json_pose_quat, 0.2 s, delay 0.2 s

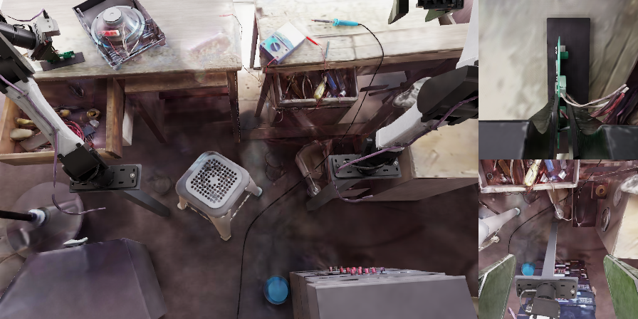R 281 -441 310, 47 2 -88, 3 -100 -1, 87. L 445 607 44, 30 -50 -81, -93 -34 -14, 7. Camera -248 -8 826, 33 -1 -94, -5 -100 -1
{"right": {"position": [0.281, -0.441, 0.310], "rotation": [0.009, -0.971, -0.011, -0.240], "gripper": 0.087}, "left": {"position": [0.445, 0.607, 0.044], "rotation": [0.116, 0.767, -0.564, 0.283], "gripper": 0.007}}

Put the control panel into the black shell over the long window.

{"left": {"position": [0.411, 0.578, 0.107], "rotation": [0.123, 0.772, -0.553, 0.288], "gripper": 0.000}}
